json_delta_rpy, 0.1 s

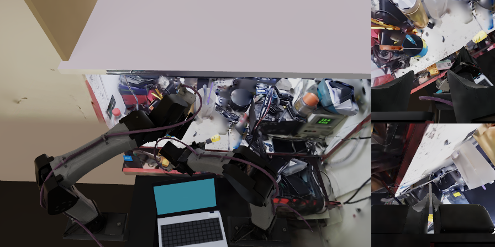R 322 -92 222, 71 -24 -66, 67 49 55, 4. L 317 11 397, 70 -29 -66, -50 -85 -16, 62. Camera -97 -42 1051, 54 3 -84, 3 -100 -1

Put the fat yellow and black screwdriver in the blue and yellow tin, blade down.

{"right": {"position": {"x": 5.5, "y": 7.4, "z": 7.1}, "rotation": {"roll": -2.8, "pitch": -2.5, "yaw": 1.1}, "grip": 0.00}, "left": {"position": {"x": -1.1, "y": -8.7, "z": 1.5}, "rotation": {"roll": 2.5, "pitch": -0.9, "yaw": -2.7}, "grip": 0.72}}
